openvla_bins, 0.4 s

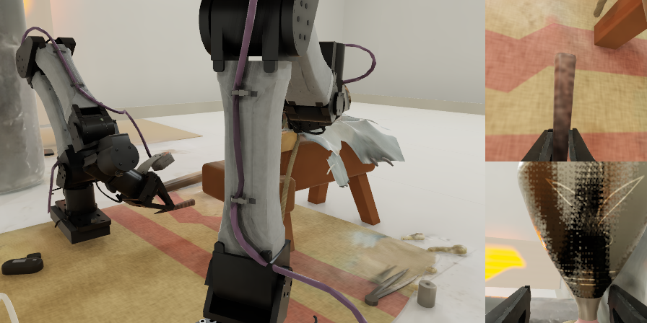R 103 -121 836, -20 -14 97, 19 97 18, 49. L -168 97 879, 67 53 51, 64 -7 -77, 9. Camera 388, 0 -97 -25

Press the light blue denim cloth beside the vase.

128 131 124 98 138 105 161 136 88 126 108 145 118 0
